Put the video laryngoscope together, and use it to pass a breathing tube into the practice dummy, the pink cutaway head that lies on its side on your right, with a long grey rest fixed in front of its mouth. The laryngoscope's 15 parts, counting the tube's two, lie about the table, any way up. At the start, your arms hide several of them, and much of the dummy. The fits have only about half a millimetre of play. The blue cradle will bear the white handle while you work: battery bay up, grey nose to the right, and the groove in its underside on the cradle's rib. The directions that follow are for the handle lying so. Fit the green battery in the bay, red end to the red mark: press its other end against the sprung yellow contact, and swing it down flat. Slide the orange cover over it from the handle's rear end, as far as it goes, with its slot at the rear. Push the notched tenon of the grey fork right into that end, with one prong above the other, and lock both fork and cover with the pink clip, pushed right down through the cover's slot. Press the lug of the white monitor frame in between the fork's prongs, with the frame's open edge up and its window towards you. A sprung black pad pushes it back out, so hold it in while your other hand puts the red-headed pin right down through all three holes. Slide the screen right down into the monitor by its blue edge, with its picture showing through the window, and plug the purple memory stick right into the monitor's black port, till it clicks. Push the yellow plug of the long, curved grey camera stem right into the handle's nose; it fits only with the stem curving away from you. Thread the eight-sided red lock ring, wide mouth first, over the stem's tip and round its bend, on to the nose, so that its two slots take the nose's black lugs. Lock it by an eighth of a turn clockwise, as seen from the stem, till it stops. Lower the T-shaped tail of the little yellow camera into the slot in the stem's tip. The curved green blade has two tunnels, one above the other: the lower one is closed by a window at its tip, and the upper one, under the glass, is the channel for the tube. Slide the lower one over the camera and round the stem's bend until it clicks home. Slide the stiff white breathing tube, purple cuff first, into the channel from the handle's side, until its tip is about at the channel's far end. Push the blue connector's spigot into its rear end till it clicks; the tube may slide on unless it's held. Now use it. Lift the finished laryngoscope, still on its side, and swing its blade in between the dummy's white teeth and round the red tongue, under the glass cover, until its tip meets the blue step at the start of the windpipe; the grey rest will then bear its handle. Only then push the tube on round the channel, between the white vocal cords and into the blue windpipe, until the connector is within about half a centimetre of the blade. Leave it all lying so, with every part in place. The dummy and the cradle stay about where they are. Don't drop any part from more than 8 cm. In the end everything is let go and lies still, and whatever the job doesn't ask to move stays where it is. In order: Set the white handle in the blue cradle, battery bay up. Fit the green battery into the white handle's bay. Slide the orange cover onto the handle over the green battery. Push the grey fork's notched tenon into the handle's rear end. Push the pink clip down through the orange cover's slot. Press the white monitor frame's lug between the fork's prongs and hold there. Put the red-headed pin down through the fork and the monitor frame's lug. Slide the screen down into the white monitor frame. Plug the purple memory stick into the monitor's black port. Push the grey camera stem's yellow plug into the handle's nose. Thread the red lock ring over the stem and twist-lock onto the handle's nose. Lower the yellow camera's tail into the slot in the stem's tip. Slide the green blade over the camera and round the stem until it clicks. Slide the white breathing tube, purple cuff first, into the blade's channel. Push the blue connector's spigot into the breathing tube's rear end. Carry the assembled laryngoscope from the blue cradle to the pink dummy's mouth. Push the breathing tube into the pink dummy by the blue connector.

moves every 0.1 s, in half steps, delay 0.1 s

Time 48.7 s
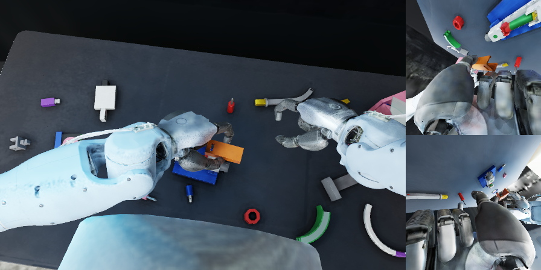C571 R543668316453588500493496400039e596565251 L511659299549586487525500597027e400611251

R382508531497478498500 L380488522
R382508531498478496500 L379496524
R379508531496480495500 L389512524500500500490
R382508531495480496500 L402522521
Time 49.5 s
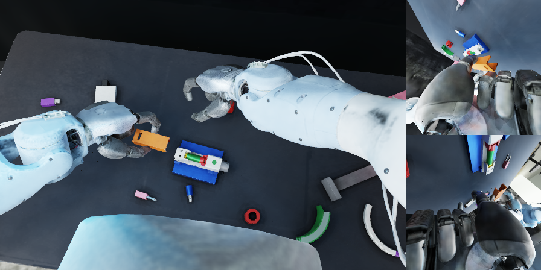C571 R496672329459590483521491403039e564577268 L474669306549586488525499597027e385603238

R476552505 L513568500e524524521
R491546498e497550500 L510548500e520516517
R501526498e507530498 L505522504
R503508500 L503508500
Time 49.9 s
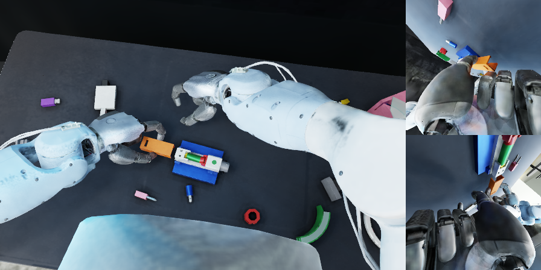C571 R491681330460590481525491404039e559587270 L475682307550586488525499597027e389607241

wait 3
L503500500
L508500499502498501490
L506500499
hold
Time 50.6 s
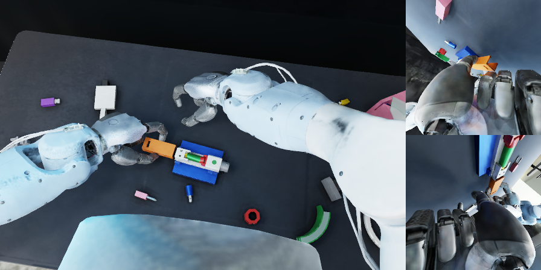C571 R491682330460590481524491403039e559588270 L476682307549586489525499597027e390608242

hold
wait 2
L501500498
hold
hold
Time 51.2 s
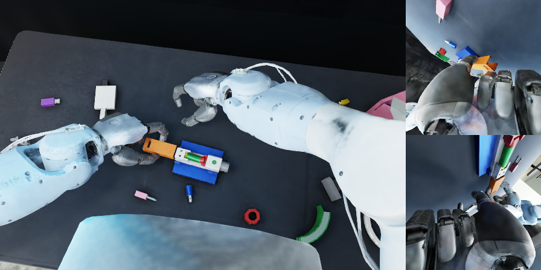C571 R491682330460590481524491403039e559588270 L477682307549586489525499597027e390608242

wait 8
L503500500
L506500499
L507500498
L508500496
L504500498
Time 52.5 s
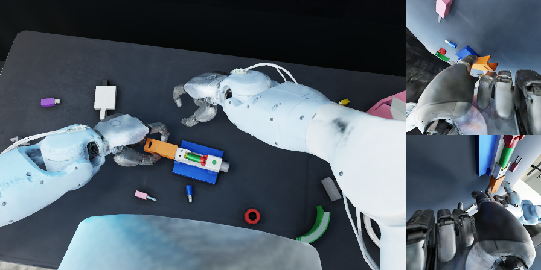C571 R491682330460590481524491403039e559588270 L477682306549586489525499597027e390608242

hold
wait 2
L512500497
L525500494
L529500492
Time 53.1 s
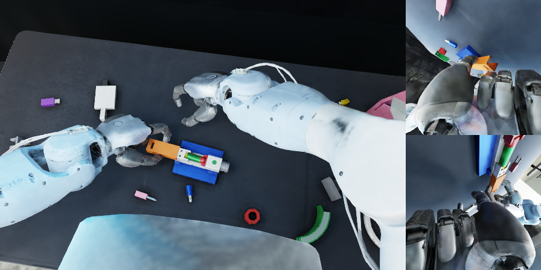C571 R491682330460590481524491403039e559588270 L480682306549586489524498597027e390609242

L529500492
L529500492
L529500492
L529500492
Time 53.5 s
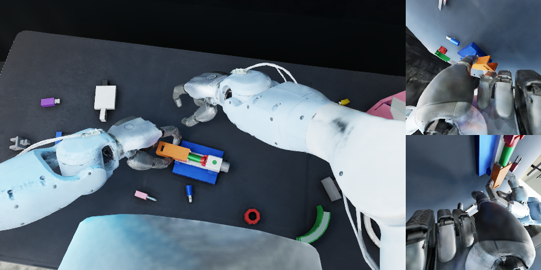C571 R491682330460590481524491403039e559588270 L485682304549586489524498597027e392610244

L529500492
L529500492
L527500490
L522500494
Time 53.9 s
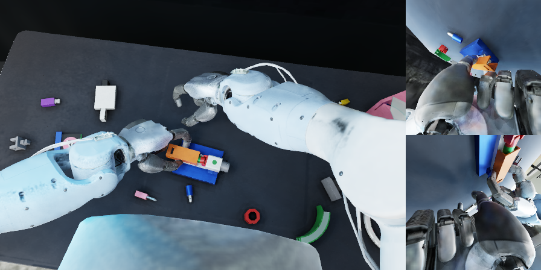C571 R491682330460590481524491403039e559588270 L491682302549586489524499597027e395612245

L516500495
L514500495
L514500495
L510500497
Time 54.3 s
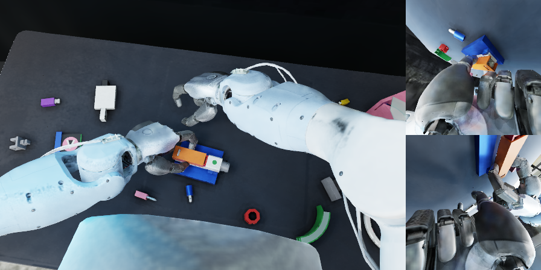C571 R491682330460590481524491403039e559588270 L495682301549586489524498597027e396613246

hold
hold
hold
L500500500499500502517
L500500500499500502517
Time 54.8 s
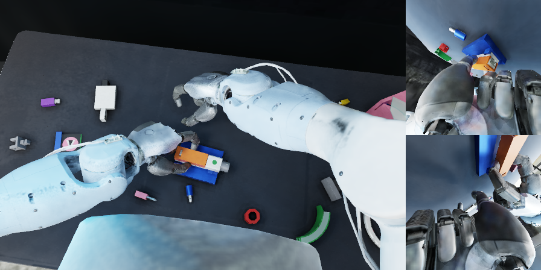C571 R491682330460590481524491403039e559588270 L495682301549586489525499597027e397613246

L500500500500500500516
hold
hold
hold
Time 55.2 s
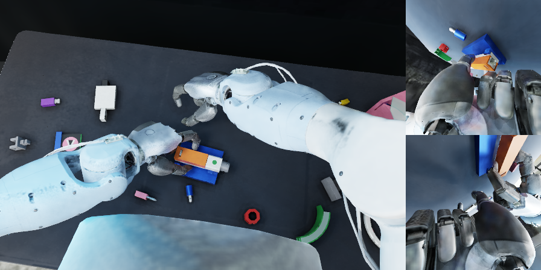C571 R491682330460590481524491403039e559588270 L496682301549586489525499597039e396613246

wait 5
L494484501
L490468503
L470452500499498504500
L455442493500496510500
L423448482503494520500
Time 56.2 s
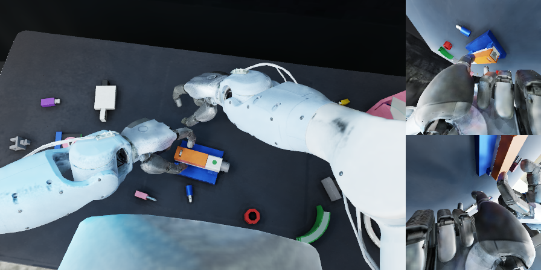C571 R491682330460590481524491403039e559588270 L492675300547587488524500597039e392608244

L400456467504492528500
L387466470505490534500
L387472477504490535500
L383482489504490535500
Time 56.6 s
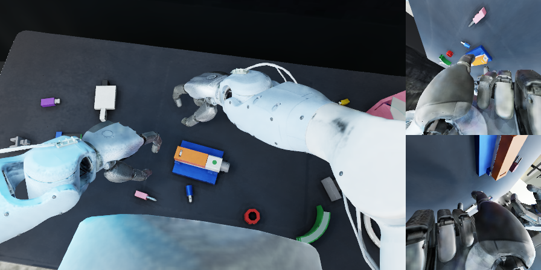C571 R491682330460590481524491403039e559588270 L475667295532595492520501598039e382598235

L380490500504488535500
L380498507502488537494
L380504512504490538494
L380506517504490538494
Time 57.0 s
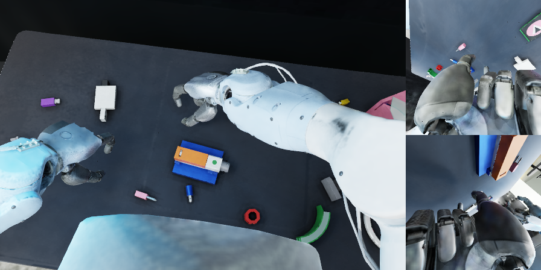C571 R491682330460590481524491403039e559588270 L447665294502600496511504599037e375589224

L380506517502488537500
L385512523502488537500
L388520529504490535500
L397532540503490532500
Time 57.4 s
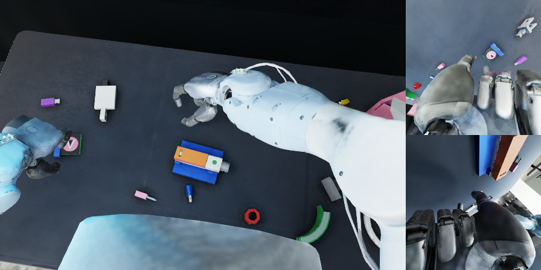C571 R491682330460590481524491403039e559588270 L422667299475597498502503600032e374587221

L403540549503490532500
L418540549503492530500
L431538545502494524500
L452528534500496517500
